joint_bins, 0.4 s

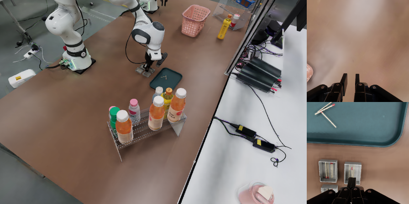R joints 13 20 5 -130 1 140 16, 463 -357 54, -17 0 -99, 3 -100 -1, 1. L joints -58 -9 4 -129 0 125 2, 320 124 292, 4 -7 -100, -80 -60 1, 18. Camera 888 -1139 884, -24 54 -81, 87 49 6

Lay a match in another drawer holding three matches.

128 135 128 128 128 136 127 1 128 128 128 128 128 128 128 52
